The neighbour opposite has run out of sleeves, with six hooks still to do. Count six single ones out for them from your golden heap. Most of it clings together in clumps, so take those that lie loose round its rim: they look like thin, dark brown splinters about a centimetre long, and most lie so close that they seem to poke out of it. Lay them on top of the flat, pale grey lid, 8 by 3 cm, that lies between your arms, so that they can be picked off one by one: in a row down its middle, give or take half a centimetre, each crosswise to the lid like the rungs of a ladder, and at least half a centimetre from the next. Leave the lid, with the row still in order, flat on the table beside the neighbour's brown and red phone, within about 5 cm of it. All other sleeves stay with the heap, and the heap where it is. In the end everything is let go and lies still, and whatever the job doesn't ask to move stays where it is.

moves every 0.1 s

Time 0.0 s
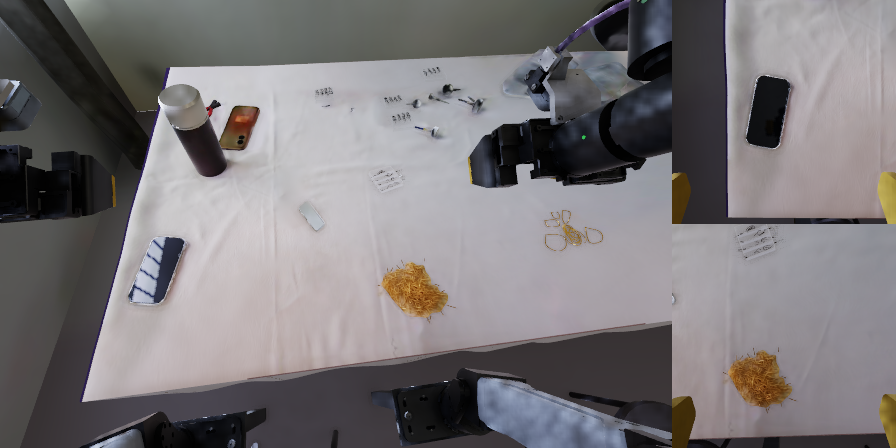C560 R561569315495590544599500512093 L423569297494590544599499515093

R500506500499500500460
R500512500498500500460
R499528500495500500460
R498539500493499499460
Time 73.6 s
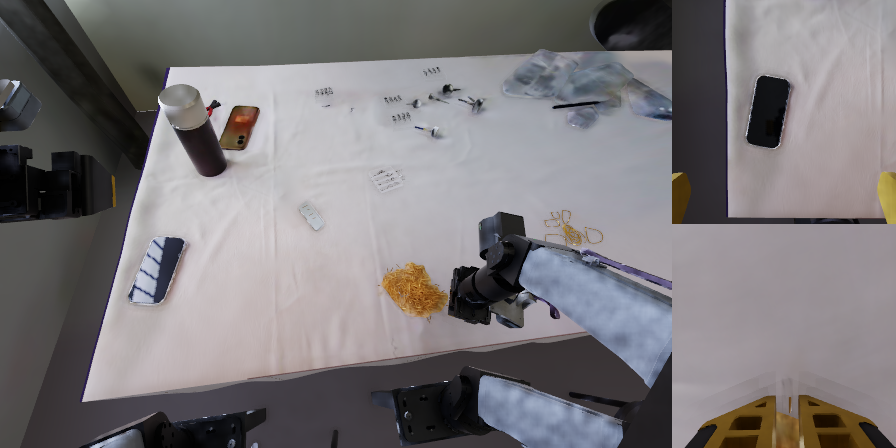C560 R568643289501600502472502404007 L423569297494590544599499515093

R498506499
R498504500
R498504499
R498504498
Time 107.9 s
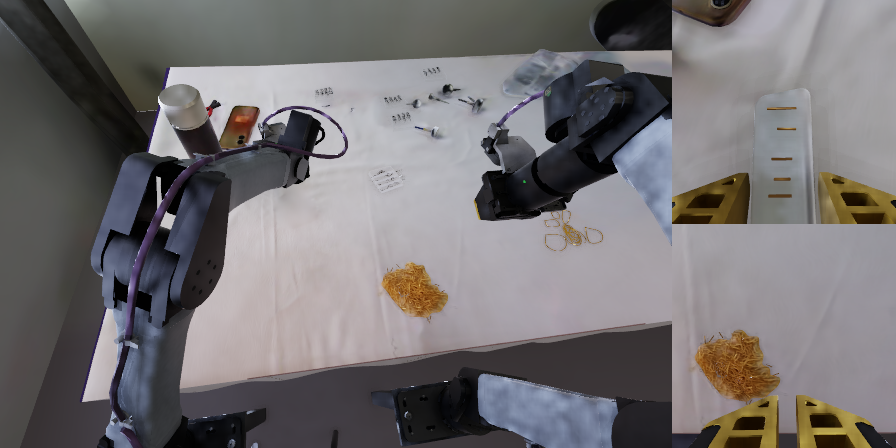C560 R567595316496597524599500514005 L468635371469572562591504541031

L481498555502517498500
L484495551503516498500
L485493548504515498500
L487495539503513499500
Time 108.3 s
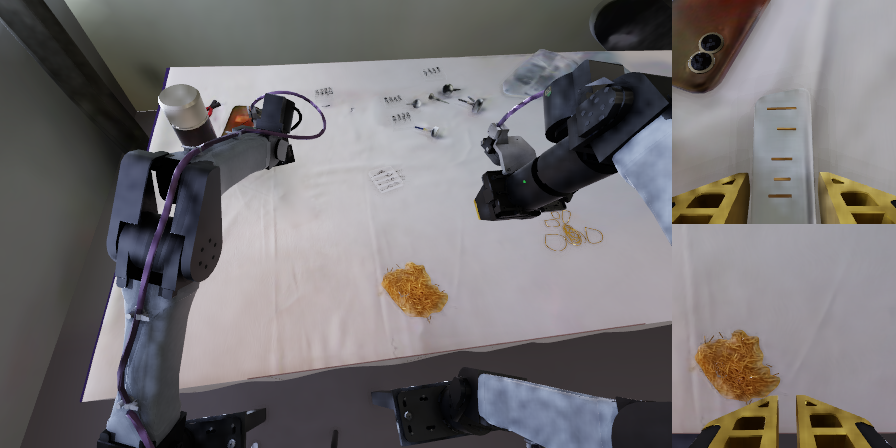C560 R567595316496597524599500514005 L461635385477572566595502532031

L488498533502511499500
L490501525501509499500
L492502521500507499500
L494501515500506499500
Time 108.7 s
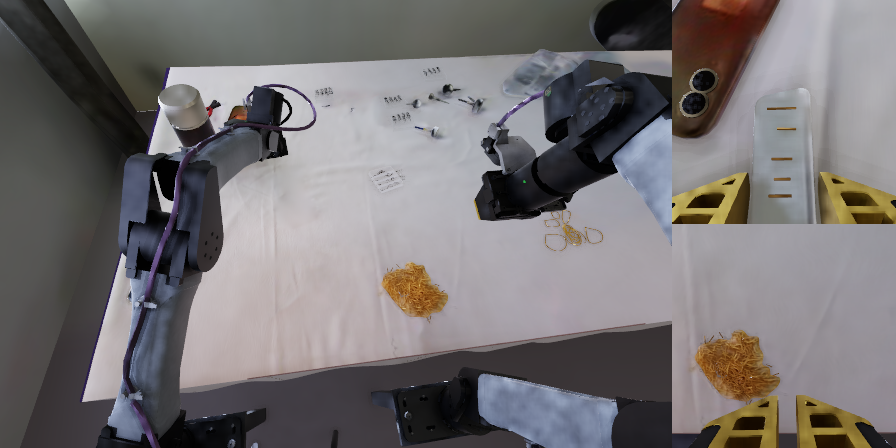C560 R567595316496597524599500514005 L458637392480572567596502527031

L496499512501505499500
L497498508501504499500
L497497508502504499500
L497496509502504499500
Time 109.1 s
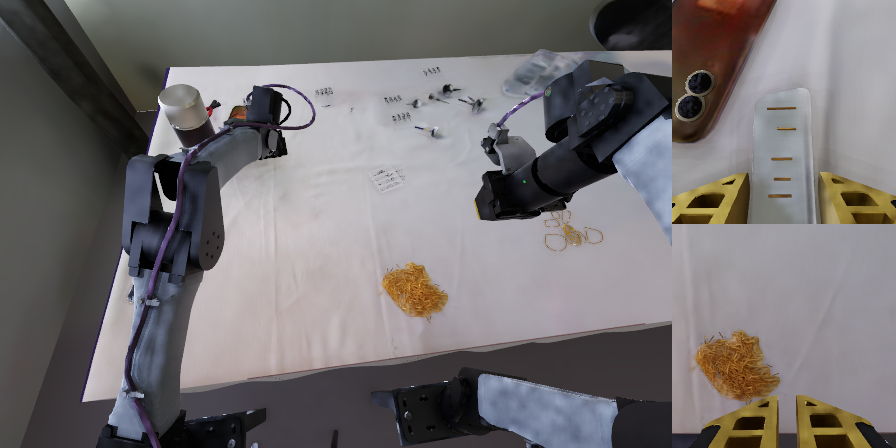C560 R567595316496597524599500514005 L457637392481572566596502526031

L497496509502503499500
L497496509503503499500
L497497508502502499500
L498497505
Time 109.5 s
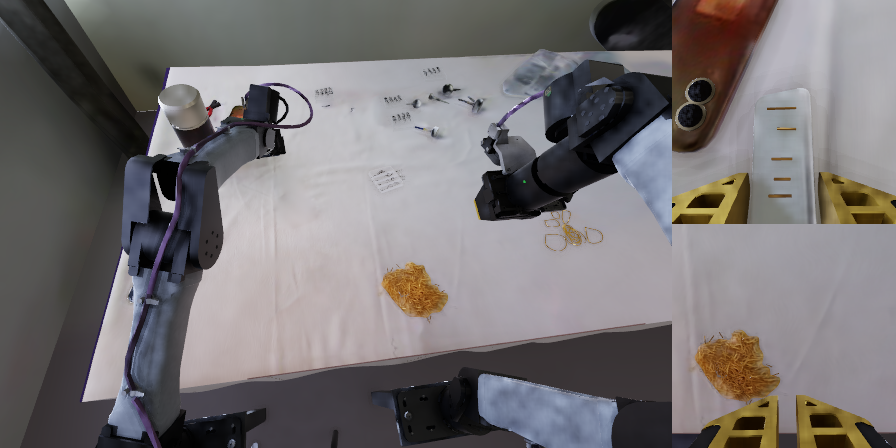C560 R567595316496597524599500514005 L456637393482572567597501524031

L500497505
L502497503
L502497502
L501498502
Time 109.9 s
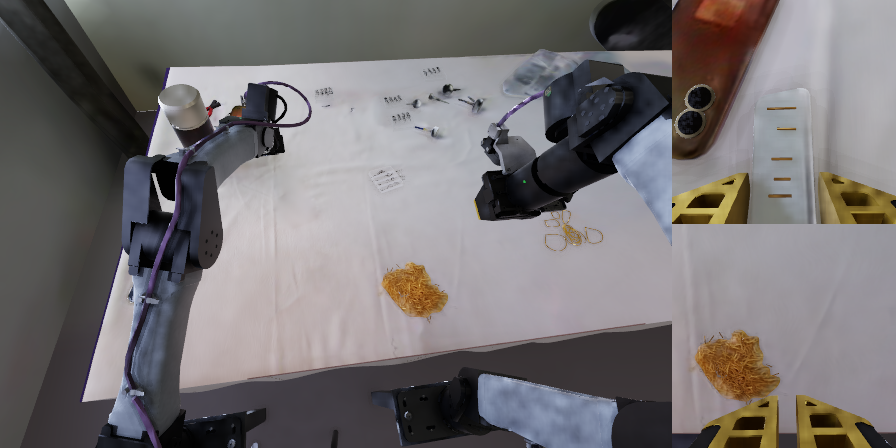C560 R567595316496597524599500514005 L456637394483572567597501524031

hold
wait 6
L499500501
L498501502
L496503502
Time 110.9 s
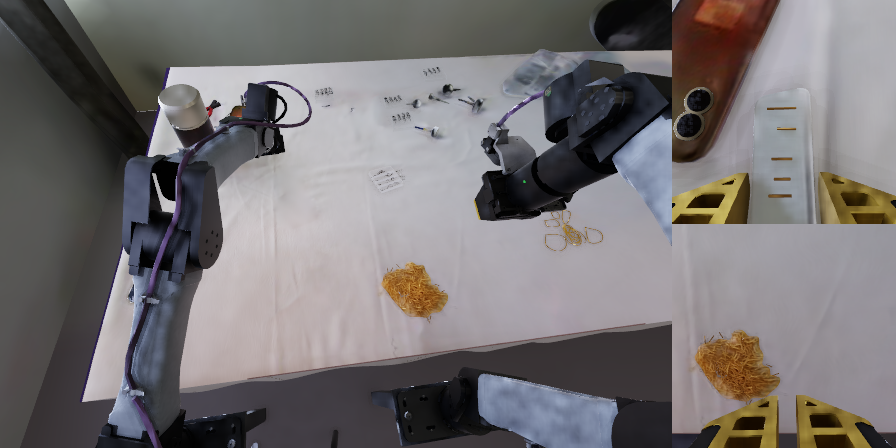C560 R567595316496597524599500514005 L456637394483572568597501524031

L494505503
L493507502
L493508502
L494508501
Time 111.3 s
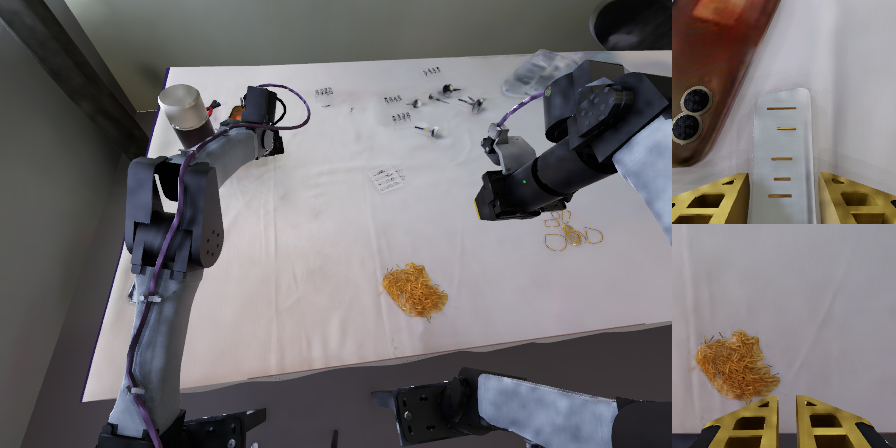C560 R567595316496597524599500514005 L455639395483571568597501524031

L496509500
L497510500
L497512499
L497515497
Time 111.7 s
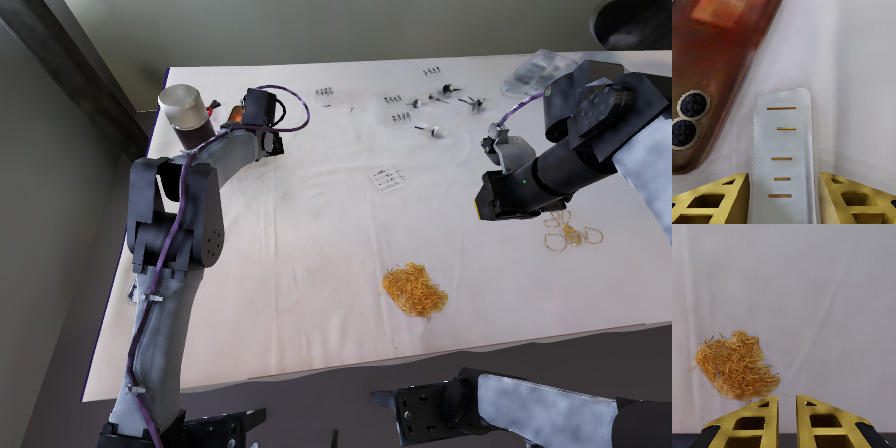C560 R567595316496597524599500514005 L455640396483570569597500524031

L496517496
L496514496
L496514495
L496514493497501501500
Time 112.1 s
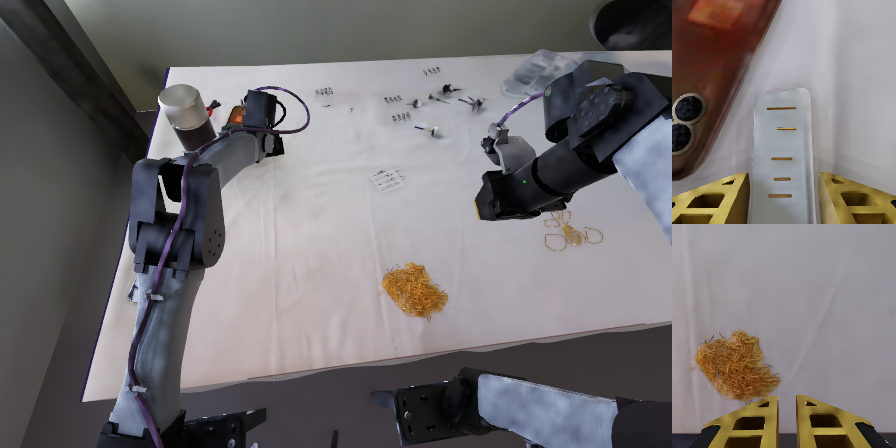C560 R567595316496597524599500514005 L455640397483569570597500524031

L496514493497501501500
L496514493497500500500
L496511493497500500500
L496508495
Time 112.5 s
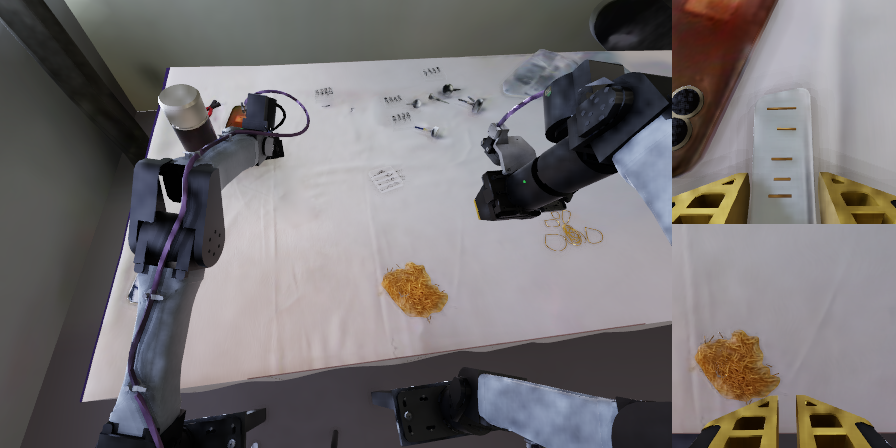C560 R567595316496597524599500514005 L455642396483570570597500524031

L497507495
L497507494497500500500
L497507494496500500500
L498507493496500500500
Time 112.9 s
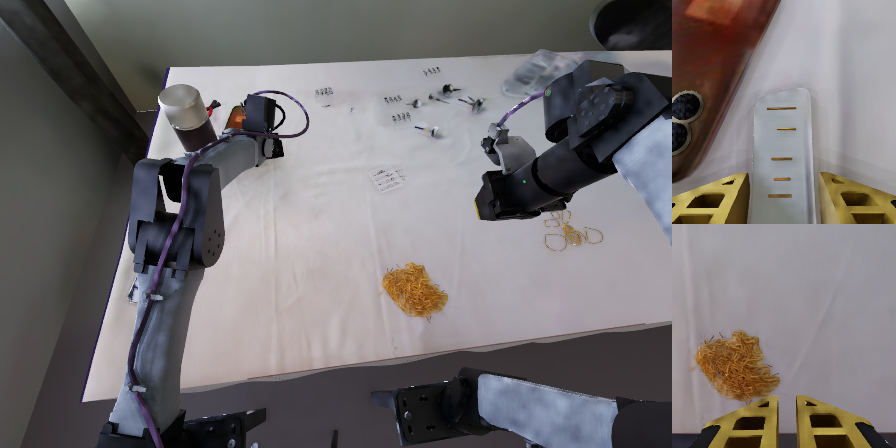C560 R567595316496597524599500514005 L455642397483568571597500524031

L498507493495500500500
L498507493496500500500
L498507493496500500500
L498507493496500500500
L498506493496500501500
